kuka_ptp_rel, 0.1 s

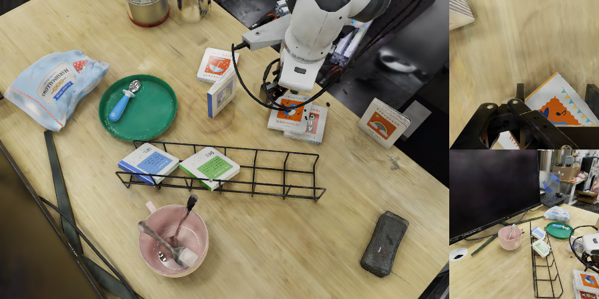R joints 20 5 -1 -162 -21 164 -39, 329 110 22, -2 -12 -99, -98 19 0, 67. Camera 774 402 757, -30 -34 -89, -75 66 0

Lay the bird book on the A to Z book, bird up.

PTP_REL {A1 0.51, A2 0.02, A3 0.45, A4 0.07, A5 0.17, A6 -0.14, A7 0.80}
GRIP(66.2)
